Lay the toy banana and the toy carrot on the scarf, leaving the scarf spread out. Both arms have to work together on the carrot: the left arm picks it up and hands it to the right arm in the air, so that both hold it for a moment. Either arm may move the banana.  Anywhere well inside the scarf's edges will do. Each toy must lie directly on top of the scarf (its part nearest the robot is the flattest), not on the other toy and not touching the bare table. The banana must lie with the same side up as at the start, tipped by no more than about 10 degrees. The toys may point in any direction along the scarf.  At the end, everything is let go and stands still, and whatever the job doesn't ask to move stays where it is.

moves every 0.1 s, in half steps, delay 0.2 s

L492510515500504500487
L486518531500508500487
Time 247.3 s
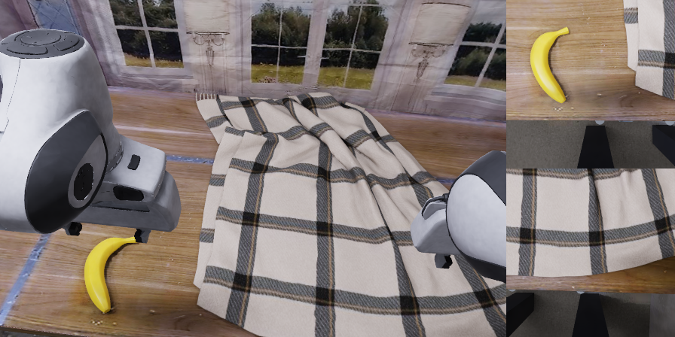C547 R574621317501600500600499492078e565537202 L452623329498600500600502491079e441535216

L467542567500518500500
L457554591498526501505
L447564608498536501500
L449562609500544500500
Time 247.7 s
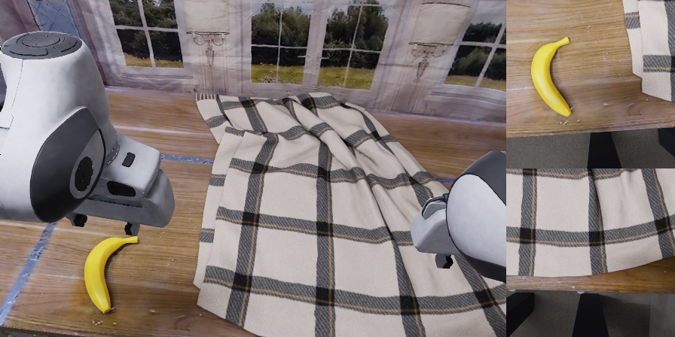C547 R574621317501600500600499492078e565537202 L446631339498600500598501478064e441533230

L451558609499546498500
L450562605499546498500
L451562607499546498500
L451564609499548498500
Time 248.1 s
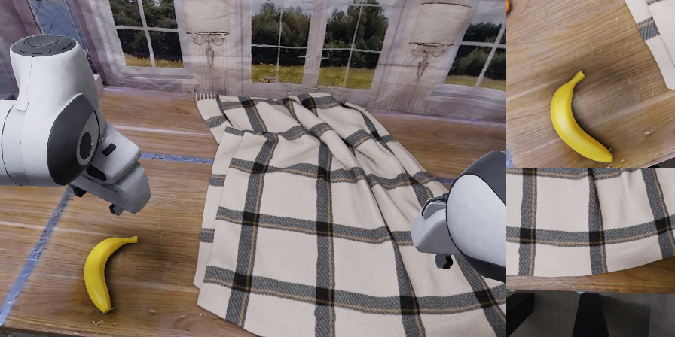C547 R574621317501600500600499492078e565537202 L435644361499600500585501447064e441532259

L451562607498548499500
L449562609499546498500
L449562608499546498500
L453562608499548498500
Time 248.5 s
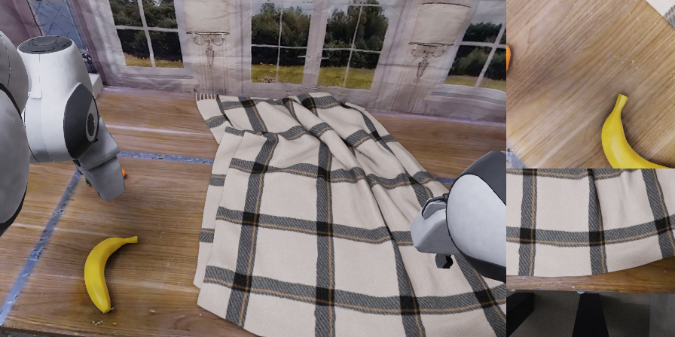C547 R574621317501600500600499492078e565537202 L425657383499600500561501421064e441541285

L453562608499546498500
L453562606499544498500
L457554593498538499500
L464546579498530499500
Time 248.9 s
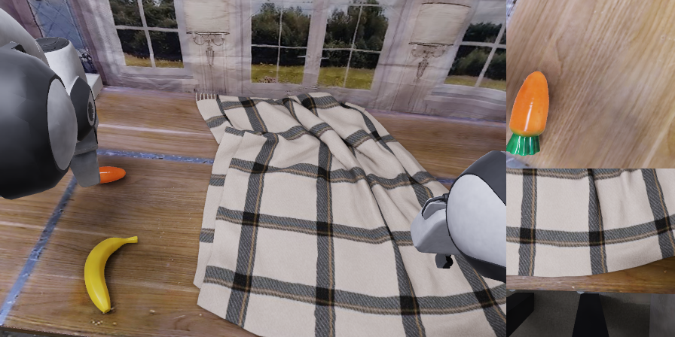C547 R574621317501600500600499492078e565537202 L414670404499600501530501405064e437555305

L479526553498520499500
L487518535499512498500
L494506514500506500500
L500502506
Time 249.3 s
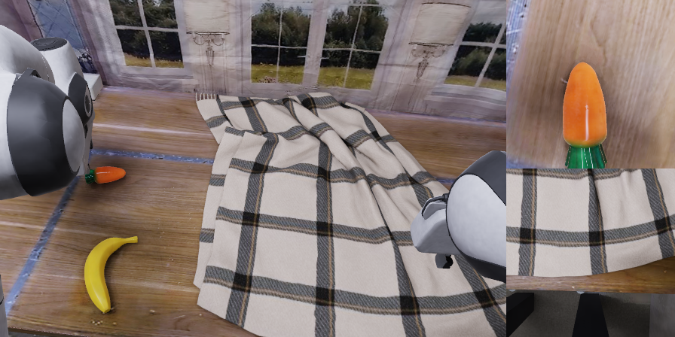C547 R574621317501600500600499492078e565537202 L409677416500600500515500401064e433567314

hold
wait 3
L504514501500496500500
L510528499500494500500
L512556499500494500500
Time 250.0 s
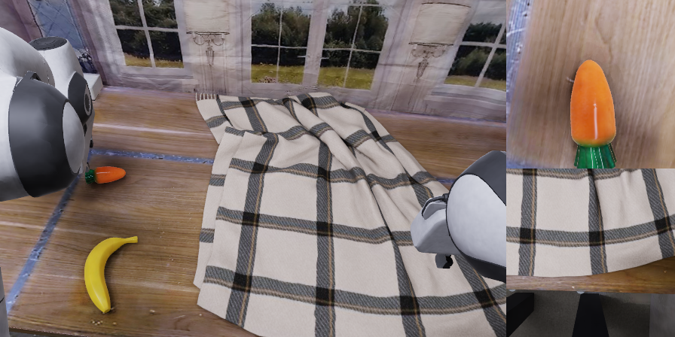C547 R574621317501600500600499492078e565537202 L409678417500600500515500401064e432570316

L510572499500492500500
L504566501
L501550504
L501526504
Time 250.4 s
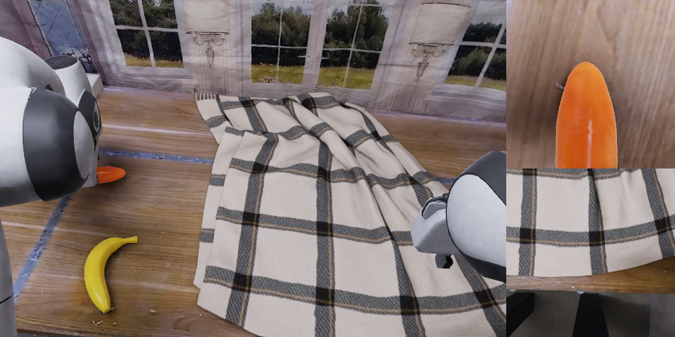C547 R574621317501600500600499492078e565537202 L411691416500600499519499402064e432574318

L501518502
L501510502
L501504502
hold
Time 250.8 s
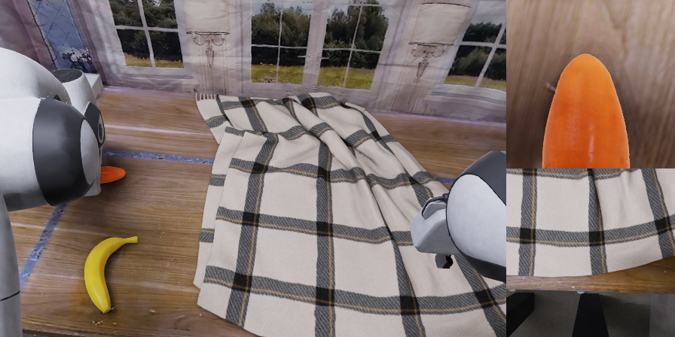C547 R574621317501600500600499492078e565537202 L411695416500600499519499402064e432578320

hold
hold
hold
R500500500500500500488 L500502500500500500460
R500500500500500500488 L499500502500500500460
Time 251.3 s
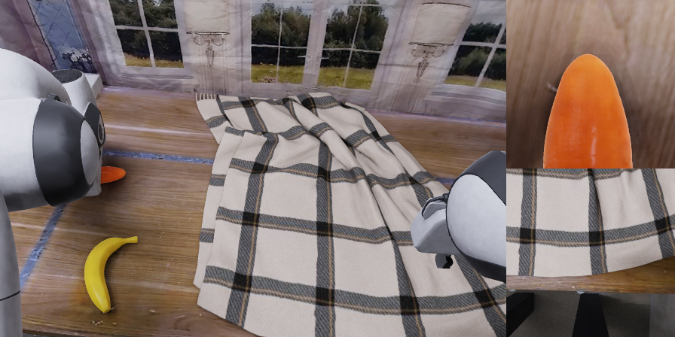C547 R574621317501600500600499492078e565537202 L411695416500600499520499402064e432578320

L499500502500500500465
R500500500500500500508 L500500500500500500481
L499500498500500500482
L500500500500500500482
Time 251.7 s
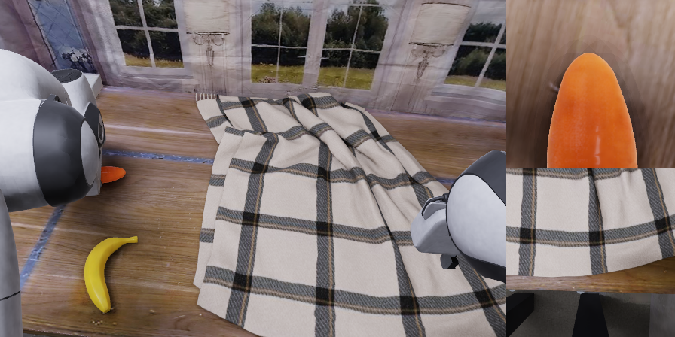C547 R574621317501600500600499492064e565536202 L411695416500600499520499402034e432578320

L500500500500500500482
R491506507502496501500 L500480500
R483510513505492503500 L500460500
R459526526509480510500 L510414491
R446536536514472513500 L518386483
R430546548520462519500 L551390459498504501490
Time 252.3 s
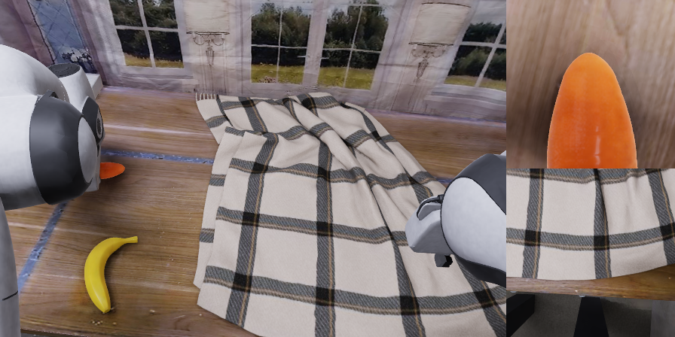C547 R570623320498600503600502500064e567536205 L411687417500600500520500402034e433572317

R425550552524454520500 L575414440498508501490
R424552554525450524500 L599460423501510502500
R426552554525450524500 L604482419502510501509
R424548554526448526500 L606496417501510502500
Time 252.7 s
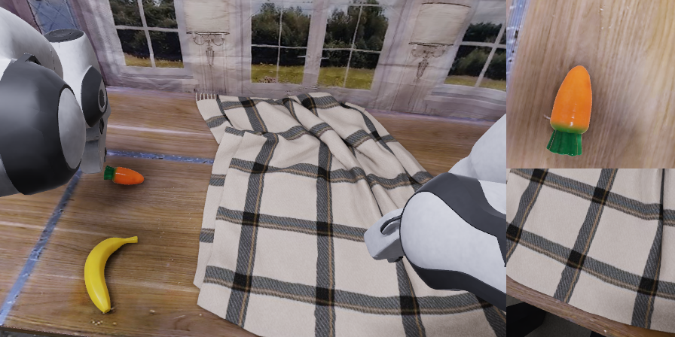C547 R555633330482597516593512534064e573533216 L426668407501600499514499401015e438557307

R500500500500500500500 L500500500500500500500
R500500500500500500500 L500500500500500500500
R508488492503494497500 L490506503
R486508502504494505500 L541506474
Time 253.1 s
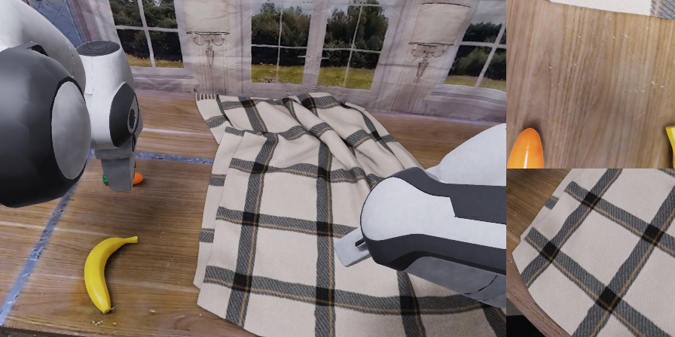C547 R549636335472594520585515550064e577530228 L432667401501600500511500401015e442550300

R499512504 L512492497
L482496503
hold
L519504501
